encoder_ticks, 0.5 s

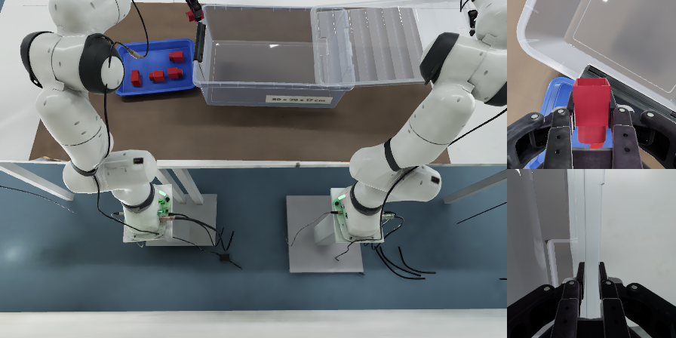R joints -20 17 -16 -87 0 107 -35, 549 -793 239, 0 -9 -100, 0 -100 9, 17. L joints 5 12 -29 -96 2 114 42, 617 214 230, 7 -9 -99, -88 -47 -2, 32. Camera -306 4 1070, 36 -1 -93, 1 -100 1
1816,2240,1862,1058,2050,3267,1649,17,2100,2186,1722,956,2074,3340,2523,32

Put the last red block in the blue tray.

1816,2240,1862,1058,2050,3267,1649,0,2228,2118,1788,767,1981,3429,2923,0
